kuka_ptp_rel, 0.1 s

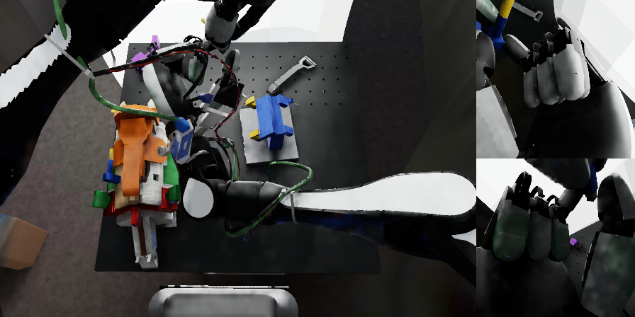R joints -26 -111 78 -127 -63 -45, 540 43 206, 80 -53 -28, -60 -76 -26, 18, tips 40 93 67, 43 53 75, 23 76 1, 39 72 -12, 53 71 -25. L joints -13 -93 95 7 51 72, 542 36 225, -37 -10 -93, 77 -60 -24, 11, tips 34 -91 74, 36 -58 79, 15 -76 10, 30 -76 -4, 44 -76 -15. Camera 144 0 700, 39 3 -92, 2 -100 -3

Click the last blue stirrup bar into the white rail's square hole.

R: PTP_REL {A1 -0.19, A2 -0.32, A3 -0.07, A4 -0.02, A5 -0.41, A6 -0.14}
R: GRIP(23.9)
L: PTP_REL {A1 0.00, A2 0.01, A3 0.00, A4 0.03, A5 -0.07, A6 0.02}
L: GRIP(0.0)
